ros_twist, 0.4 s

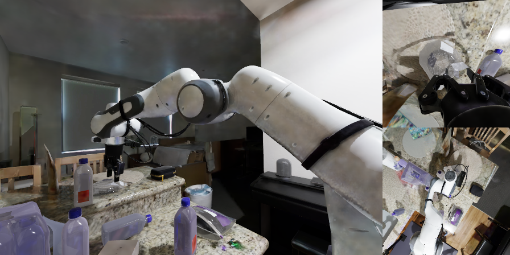R 806 148 186, 21 -1 -98, -96 -17 -20, 60. Camera 30 398 406, 71 -71 1, -71 -71 -2

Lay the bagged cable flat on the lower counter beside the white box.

twist: {linear: {x: 0.000, y: 0.002, z: 0.001}, angular: {x: 0.00, y: 0.01, z: 0.00}}
gripper: {position: 0.060}
